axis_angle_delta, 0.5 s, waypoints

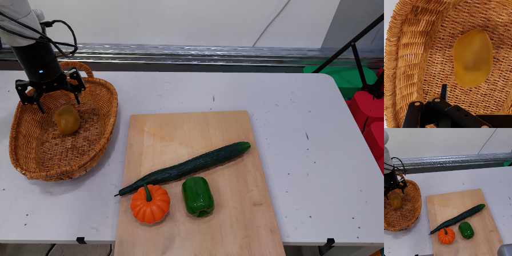R 431 351 104, -1 1 -100, 80 -60 -1, 87. Camera 149 -203 627, 57 31 -76, 49 -87 1

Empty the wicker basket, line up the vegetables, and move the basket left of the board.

position: 0.5 1.9 0.0; rotation: -0.02 -0.42 -0.91 0.5; gripper: 8.8
